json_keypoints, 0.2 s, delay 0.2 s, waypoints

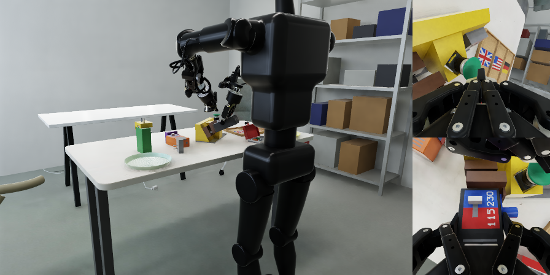R 375 -30 108, 30 20 -93, 56 -83 0, 69. L 468 -48 161, 29 -71 -65, 25 -60 76, 0. Camera -728 878 369, 79 -57 -23, -59 -81 0
{"right": {"points": [339.3, -54.2, 219.7, 350.1, 6.4, 107.5, 399.7, -67.2, 107.6]}, "left": {"points": [433.0, 36.3, 238.7, 470.7, -54.3, 168.9, 465.7, -42.4, 153.6]}}

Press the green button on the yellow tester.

{"right": {"points": [347.5, -48.6, 214.6, 369.9, -4.8, 102.6, 397.1, -45.1, 102.8]}, "left": {"points": [432.9, 36.8, 239.1, 470.9, -54.1, 169.8, 465.9, -42.2, 154.5]}}
